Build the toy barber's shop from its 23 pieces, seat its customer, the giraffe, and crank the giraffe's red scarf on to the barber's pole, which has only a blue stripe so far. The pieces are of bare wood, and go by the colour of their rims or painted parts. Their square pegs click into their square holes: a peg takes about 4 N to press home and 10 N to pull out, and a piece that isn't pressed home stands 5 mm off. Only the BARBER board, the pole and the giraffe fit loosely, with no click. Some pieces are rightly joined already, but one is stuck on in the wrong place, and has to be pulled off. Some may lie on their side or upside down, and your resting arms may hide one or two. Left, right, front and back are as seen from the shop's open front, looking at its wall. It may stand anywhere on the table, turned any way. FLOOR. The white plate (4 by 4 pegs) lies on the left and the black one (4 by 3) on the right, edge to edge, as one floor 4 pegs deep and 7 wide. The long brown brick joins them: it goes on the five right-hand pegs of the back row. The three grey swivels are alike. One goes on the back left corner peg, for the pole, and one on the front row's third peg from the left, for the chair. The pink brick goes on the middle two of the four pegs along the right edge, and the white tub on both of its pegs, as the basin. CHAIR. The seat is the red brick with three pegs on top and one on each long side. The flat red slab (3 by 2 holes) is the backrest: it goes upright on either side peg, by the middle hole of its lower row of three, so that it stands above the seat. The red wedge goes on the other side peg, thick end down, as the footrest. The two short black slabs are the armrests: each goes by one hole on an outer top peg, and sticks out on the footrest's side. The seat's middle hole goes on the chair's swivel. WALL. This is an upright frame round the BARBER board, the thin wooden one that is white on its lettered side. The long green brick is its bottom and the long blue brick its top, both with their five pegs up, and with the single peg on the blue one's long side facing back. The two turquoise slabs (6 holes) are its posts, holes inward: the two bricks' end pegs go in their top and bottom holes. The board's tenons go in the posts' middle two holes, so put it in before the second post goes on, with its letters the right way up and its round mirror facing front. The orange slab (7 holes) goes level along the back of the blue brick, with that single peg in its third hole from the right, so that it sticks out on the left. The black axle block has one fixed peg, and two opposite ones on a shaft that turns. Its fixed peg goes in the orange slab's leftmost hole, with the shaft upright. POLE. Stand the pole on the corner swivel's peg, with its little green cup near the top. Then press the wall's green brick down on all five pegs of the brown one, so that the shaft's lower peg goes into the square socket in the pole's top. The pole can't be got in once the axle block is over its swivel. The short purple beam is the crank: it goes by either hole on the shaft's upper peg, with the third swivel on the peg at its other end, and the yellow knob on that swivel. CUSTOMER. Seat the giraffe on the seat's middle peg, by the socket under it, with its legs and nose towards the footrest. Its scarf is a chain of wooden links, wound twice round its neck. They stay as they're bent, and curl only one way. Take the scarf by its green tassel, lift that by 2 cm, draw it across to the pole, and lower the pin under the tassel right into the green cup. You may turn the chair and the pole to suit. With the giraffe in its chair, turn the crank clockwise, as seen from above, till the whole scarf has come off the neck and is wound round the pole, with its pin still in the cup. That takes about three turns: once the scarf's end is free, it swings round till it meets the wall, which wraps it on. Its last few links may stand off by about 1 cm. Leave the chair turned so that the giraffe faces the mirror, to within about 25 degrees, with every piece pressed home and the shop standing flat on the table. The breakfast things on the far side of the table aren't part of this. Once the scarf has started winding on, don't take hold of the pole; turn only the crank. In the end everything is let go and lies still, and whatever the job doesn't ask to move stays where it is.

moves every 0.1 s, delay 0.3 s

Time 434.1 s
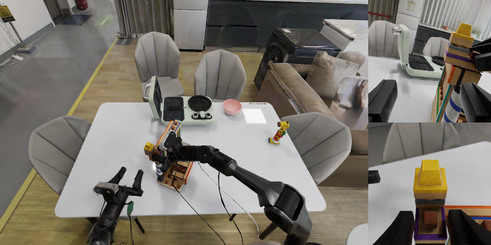C547 R478656352417547531535500594031 L456662336525494597594478475060

R502497501501513501490
R502497501502512501490
R502497500502511501490
R502497500502510502490
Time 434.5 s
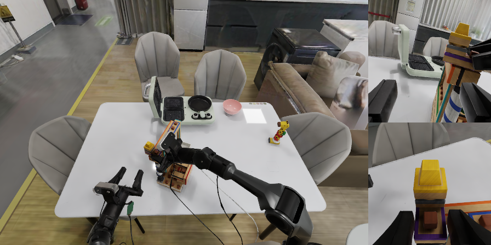C547 R478656352422548541547501588031 L456662336525494597594478475060

R502497500502509501490
R502497500502509501490
R501498500501510501490
R501498500501511501490
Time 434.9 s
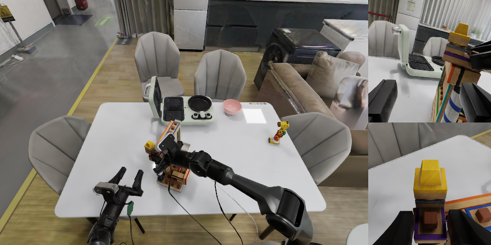C547 R478656352428548550557501582031 L456662336525494597594478475060

R502498500501512500490
R501498500502514500490
R501498501502516499490
R501498501502517499490
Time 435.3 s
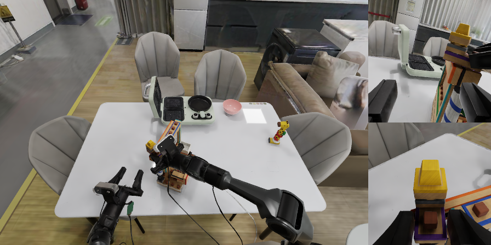C547 R478656352435548559567502574031 L456662336525494597594478475060

R502498501503518499490
R502498501503518499490
R502497501503519499490
R502497501503519498490
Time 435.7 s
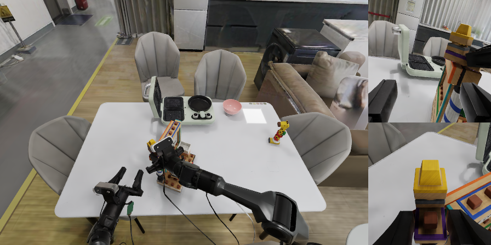C547 R479656352445548568579502561031 L456662336525494597594478475060

R503497502504519498490
R503496502504518498490
R503496501504517498490
R503496501504515498490
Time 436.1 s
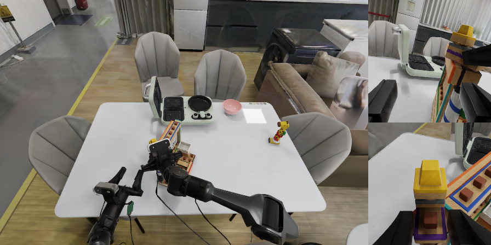C547 R479656352461549578590503543031 L456662336525494597594478475060

R503496500504510497490
R503496500505505497490
R503496500505502497490
R502496501505501497490
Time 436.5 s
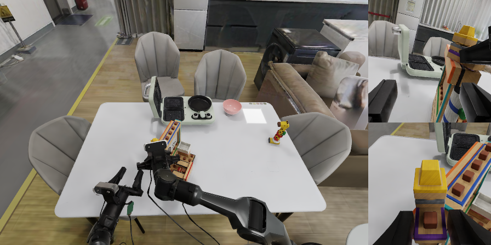C547 R479656352477550584597503525031 L456662336525494597594478475060

R502496500505501497490
R502496500505501497490
R502496501504501497490
R502496501503500498490
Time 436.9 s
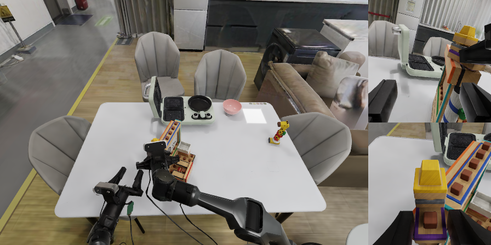C547 R479656352478549584597503524031 L456662336525494597594478475060

R502496501
R502497501
R502497501
R502497501
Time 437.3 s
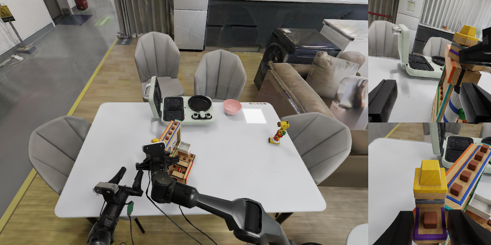C547 R479656352479547586597500524031 L456662336525494597594478475060

R502497501
R502497501
R502497501
R501497501
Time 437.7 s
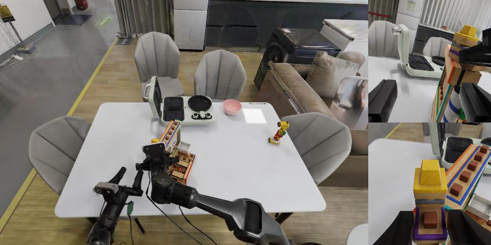C547 R479656352479547586597500524031 L456662336525494597594478475060

R501497501
R501497501
R501498501
R501498501
R501498501
R501498501
hold
R501498500
hold
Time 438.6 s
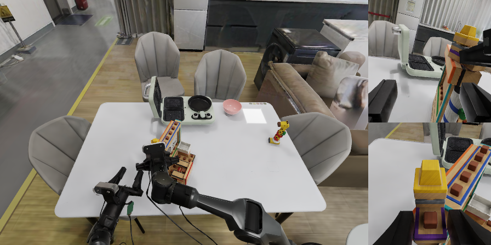C547 R479656352479547586597500524031 L456662336525494597594478475060

R500499500500500500514
R500499500500500500514
R500498500500500500509
R500497501
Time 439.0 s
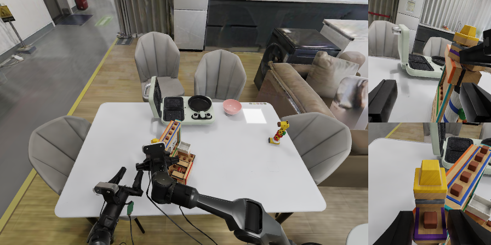C547 R479656352479547586597499524032 L456662336525494597594478475060

R501493494
R502490487
R507482486502500502500
R510473486503500504500
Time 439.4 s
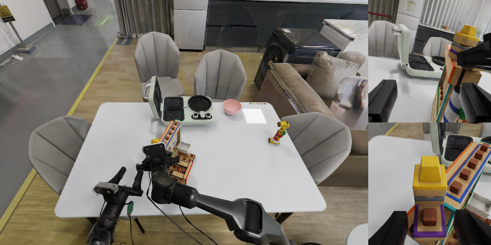C547 R479657352480548585597499524043 L456662336525494597594478475060

R517463500505500506507
R522457513507501508507
R527452525509500509508
R531449534511500510505
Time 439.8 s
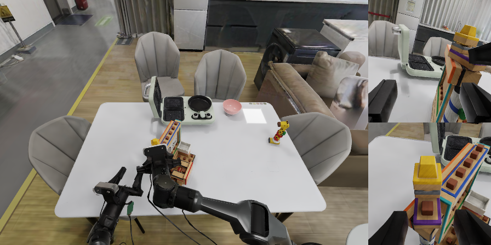C547 R482651347478547585597500525047 L456662336525494597594478475060

R533448536512499509500
R534448535513499509500
R530458533512499506500
R526468532511498503500
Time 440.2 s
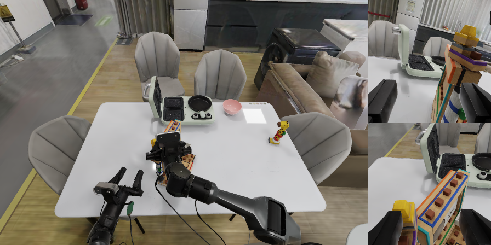C547 R490638355476539589597507524054 L456662336525494597594478475060

R520478528509498501500
R518487530508498499500
R518492533508498499500
R519494535507498498500
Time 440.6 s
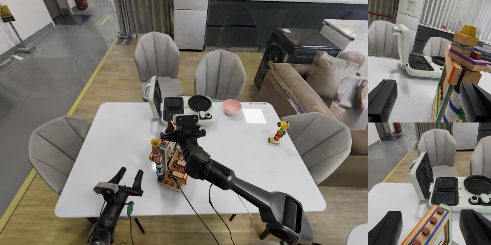C547 R502625368474527593597512523054 L456662336525494597594478475060

R521496535507498498500
R522497534506498497500
R522499534506498497500
R513498522505498498500
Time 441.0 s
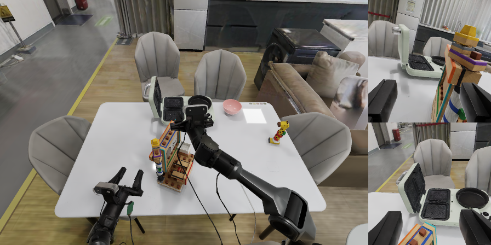C547 R509624378476522595597509523054 L456662336525494597594478475060

R514500522504498498500
R518502524504498498500
R524504529504498498500
R517503522503498498500
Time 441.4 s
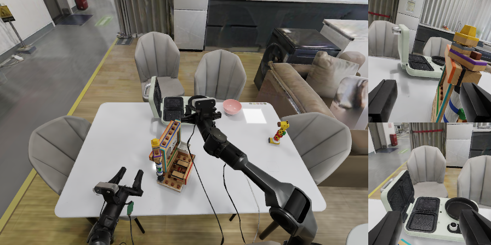C547 R518624389477517596597503523054 L456662336525494597594478475060

R517503520502498499500
R521505522502498498500
R527508526502498498500
R519507519
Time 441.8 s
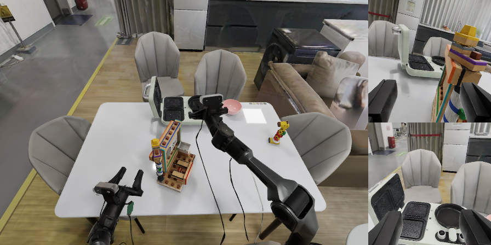C547 R526625397478515597598500522054 L456662336525494597594478475060

R519507518501498499500
R523508519501497499500
R530510522501498498500
R521508517
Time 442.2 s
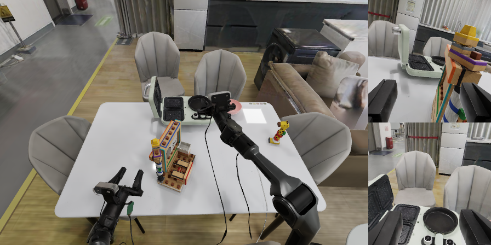C547 R535626403479513597598495522054 L456662336525494597594478475060

R521509515501498500500
R525509515501497500500
R533511517500498501500
R524507513
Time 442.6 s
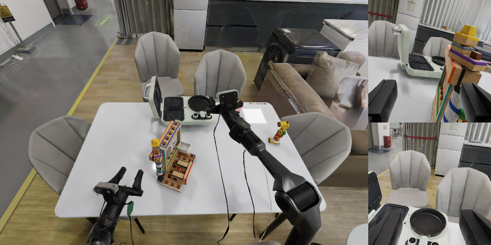C547 R545628410480512597597489522054 L456662336525494597594478475060

R525507511499499502500
R528509511499498503500
R535511512499498503500
R525507509499498504500
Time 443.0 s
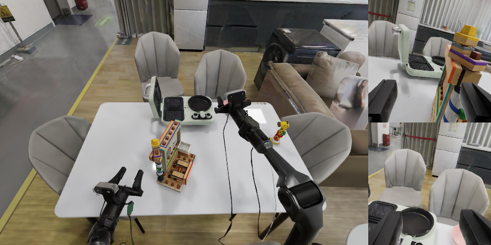C547 R554631414480512597596485522054 L456662336525494597594478475060

R525507507499498505500
R528508507499498504500
R536510507499498505500
R527507506499499506500
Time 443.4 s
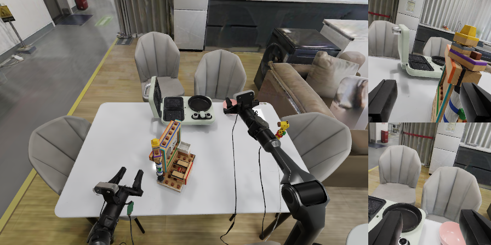C547 R565634417480512597596481522054 L456662336525494597594478475060

R528508504499499506500
R532508503499500506500
R540510502499500506500
R531506502499501506500
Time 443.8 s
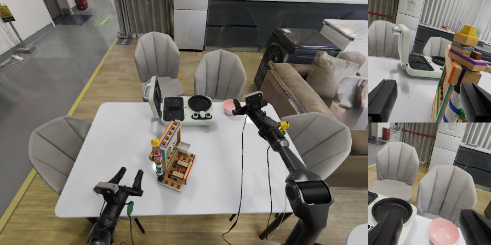C547 R575637418479513597595478524054 L456662336525494597594478475060

R530507501499500506500
R533507499499500507500
R540509498499500508500
R531506499500501509500
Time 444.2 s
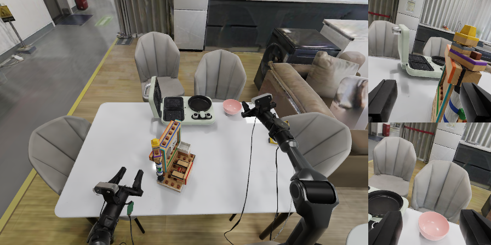C547 R586640418479515597594476525054 L456662336525494597594478475060

R531506497500501509500
R533506495500501509500
R541507493501501509500
R531503496501502509500
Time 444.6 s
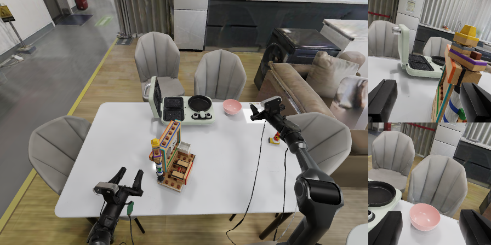C547 R597643417478518596593474526054 L456662336525494597594478475060

R531503494501502510500
R533503491502502510500
R540505488502501511500
R531500492502502510500
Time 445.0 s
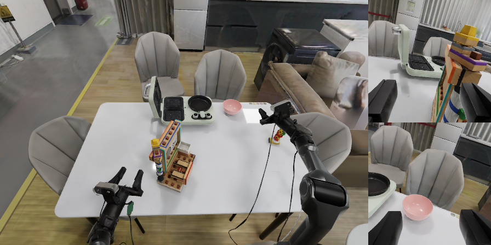C547 R607647414477520595593474527054 L456662336525494597594478475060

R530501493503502511500
R531505492502501512500
R536508490502501512500
R539513492502501513500
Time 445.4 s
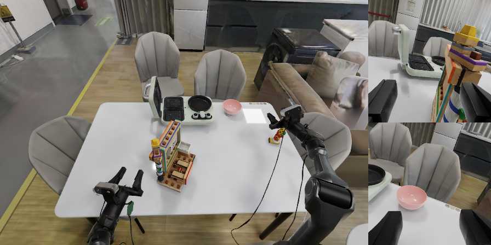C547 R617650410477522595592474528054 L456662336525494597594478475060

R539517496502501513500
R536517498503501513500
R535517500503501513500
R534515502505501513500
